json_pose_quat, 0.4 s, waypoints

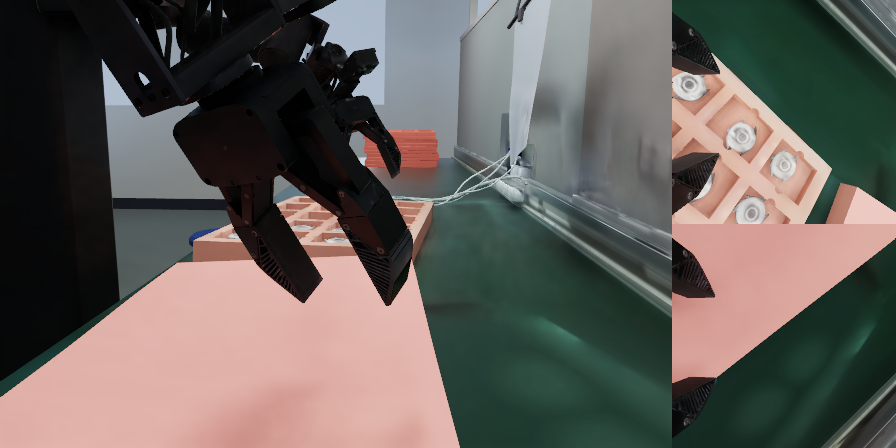R 285 -458 118, 42 31 -85, 80 -57 18, 73. L 286 224 123, 42 -31 -85, -80 -58 -18, 73. Camera 314 -853 239, -10 98 -18, 100 10 0
{"right": {"position": [0.285, -0.458, 0.118], "rotation": [0.039, -0.845, -0.460, -0.269], "gripper": 0.073}, "left": {"position": [0.286, 0.224, 0.123], "rotation": [0.039, 0.847, -0.458, 0.267], "gripper": 0.073}}

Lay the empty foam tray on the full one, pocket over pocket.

{"right": {"position": [0.264, -0.494, 0.109], "rotation": [0.030, -0.815, -0.538, -0.212], "gripper": 0.065}, "left": {"position": [0.258, 0.159, 0.113], "rotation": [0.031, 0.820, -0.530, 0.213], "gripper": 0.065}}
